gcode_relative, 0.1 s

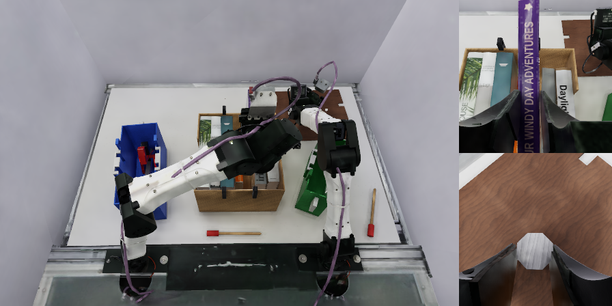R 591 -335 43, 65 -60 -46, -68 -73 -1, 32. L 288 -54 343, 96 0 -29, 1 -100 1, 22. Camera -162 15 944, 51 -1 -86, -1 -100 0

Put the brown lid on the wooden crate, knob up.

T1 G91 G1 X0.0 Y0.0 Z0.0 A0.0 B0.0 C0.0 S0.0
T2 G91 G1 X0.5 Y0.4 Z-8.3 A-0.1 B0.7 C-0.1 S0.0
